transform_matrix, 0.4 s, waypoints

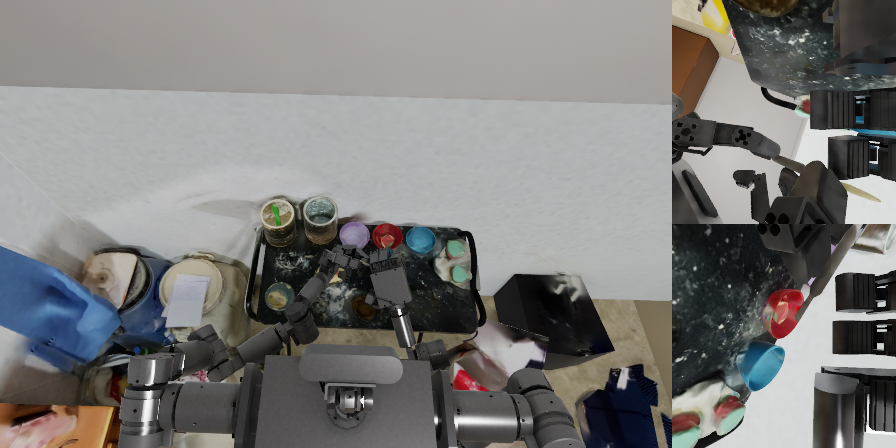R 447 -123 168, 65 -6 -75, -74 18 -65, 16, tips -60 -77 127, -61 -97 121, -37 -113 121, -6 -90 64. L 464 -68 147, -26 -95 20, 59 -32 -74, 0, tips -58 100 108, -54 105 105, -24 109 102, -11 105 32. Camera -86 26 1335, 51 0 -86, 3 -100 1
right matrix: -0.174 -0.737 0.653 0.447 -0.982 0.180 -0.059 -0.123 -0.074 -0.652 -0.755 0.168; gripper: 0.016; thumb: -0.060 -0.077 0.127; index: -0.061 -0.097 0.121; middle: -0.037 -0.113 0.121; ring: -0.006 -0.090 0.064
left matrix: -0.766 0.588 -0.261 0.464 0.079 -0.317 -0.945 -0.068 -0.638 -0.744 0.196 0.147; gripper: 0.000; thumb: -0.058 0.100 0.108; index: -0.054 0.105 0.105; middle: -0.024 0.109 0.102; ring: -0.011 0.105 0.032

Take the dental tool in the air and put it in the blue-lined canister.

right matrix: -0.175 -0.735 0.655 0.434 -0.982 0.180 -0.060 -0.129 -0.074 -0.653 -0.754 0.182; gripper: 0.059; thumb: -0.059 -0.060 0.141; index: -0.072 -0.120 0.139; middle: -0.048 -0.139 0.137
